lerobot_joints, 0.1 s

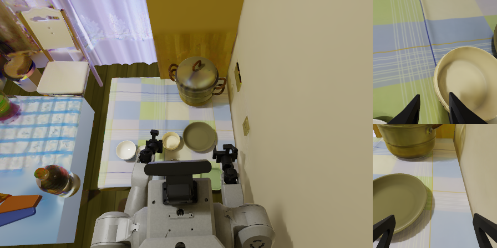R joints 32 -3 -2 127 -3 -27 0, 435 -240 160, 92 0 -38, 0 -100 0, 89. L joints -12 8 -9 -112 7 53 4, 520 137 89, 69 -24 -69, -26 -96 8, 32. Camera -21 -21 1377, 45 -1 -89, -5 -100 -1
{"right_j1.pos": 32.0, "right_j2.pos": -2.7, "right_j3.pos": -1.7, "right_j4.pos": 126.5, "right_j5.pos": -3.2, "right_j6.pos": -27.0, "right_j7.pos": -0.2, "right_grip.pos": 99, "left_j1.pos": -11.8, "left_j2.pos": 8.3, "left_j3.pos": -8.6, "left_j4.pos": -111.8, "left_j5.pos": 7.3, "left_j6.pos": 52.6, "left_j7.pos": 4.4, "left_grip.pos": 36}

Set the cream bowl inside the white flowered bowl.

{"right_j1.pos": 32.0, "right_j2.pos": -2.7, "right_j3.pos": -1.7, "right_j4.pos": 126.5, "right_j5.pos": -3.2, "right_j6.pos": -27.0, "right_j7.pos": -0.2, "right_grip.pos": 99, "left_j1.pos": -11.2, "left_j2.pos": 8.1, "left_j3.pos": -8.9, "left_j4.pos": -110.8, "left_j5.pos": 7.2, "left_j6.pos": 51.3, "left_j7.pos": 4.3, "left_grip.pos": 36}
